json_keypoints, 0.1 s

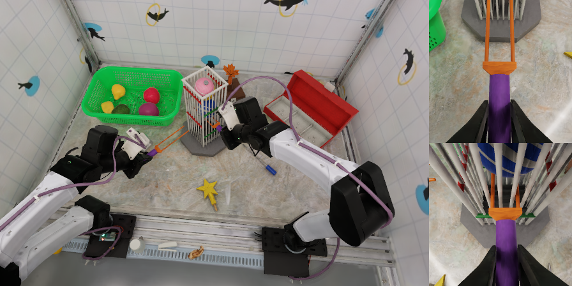R 303 -60 148, 48 47 -74, 70 -72 -1, 18. L 201 183 124, 54 -48 -69, -69 -72 -3, 18. Camera -156 -47 829, 52 2 -85, 8 -100 2
{"right": {"points": [245.9, -117.2, 237.1, 290.1, -46.8, 148.5, 316.3, -73.6, 148.2]}, "left": {"points": [136.8, 241.4, 207.1, 188.2, 169.8, 123.6, 214.2, 197.1, 124.6]}}

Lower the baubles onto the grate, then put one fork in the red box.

{"right": {"points": [246.3, -117.4, 237.0, 297.0, -53.1, 148.7, 311.0, -67.5, 148.5]}, "left": {"points": [139.7, 239.3, 206.2, 197.3, 175.2, 122.1, 211.3, 190.0, 122.9]}}
